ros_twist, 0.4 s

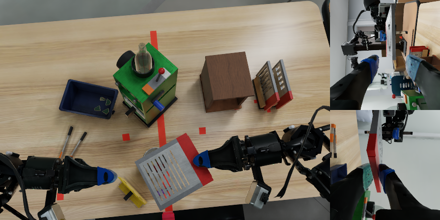R 192 -65 269, -7 100 -5, -5 5 100, 6. L 181 94 272, -15 -99 -4, 3 3 -100, 36. Camera 149 0 813, 26 -3 -96, -10 -99 0

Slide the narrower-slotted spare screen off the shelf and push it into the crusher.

right_twist: {linear: {x: 0.000, y: -0.048, z: -0.090}, angular: {x: -0.16, y: 0.18, z: -0.64}}
right_gripper: {position: 0.000}
left_twist: {linear: {x: -0.025, y: 0.059, z: -0.107}, angular: {x: 0.16, y: 0.55, z: 0.41}}
left_gripper: {position: 0.037}
